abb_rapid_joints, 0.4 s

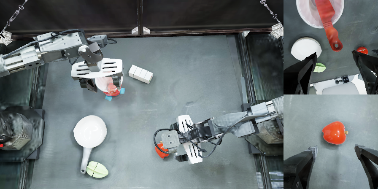R joints 9 -4 43 1 21 -1, -66 -103 75, -8 47 -88, 98 19 1, 67. L joints 23 0 9 -11 75 -65, 103 112 193, -13 -16 -98, 0 -99 16, 67. Camera -197 -3 948, 35 0 -94, -2 -100 -1
T_ROB_R: MoveAbsJ [9.3,-4.0,43.4,0.8,20.8,-1.1], vmax, fine, tool0;
T_ROB_R: g_MoveTo 67.0;
T_ROB_L: MoveAbsJ [23.2,0.1,9.1,-10.5,75.2,-64.9], vmax, fine, tool0;
T_ROB_L: g_MoveTo 67.2;

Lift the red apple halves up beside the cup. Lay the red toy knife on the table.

T_ROB_R: MoveAbsJ [9.3,-4.0,43.4,0.9,20.8,-1.3], vmax, fine, tool0;
T_ROB_L: MoveAbsJ [25.6,5.5,2.4,-11.9,82.1,-71.6], vmax, fine, tool0;
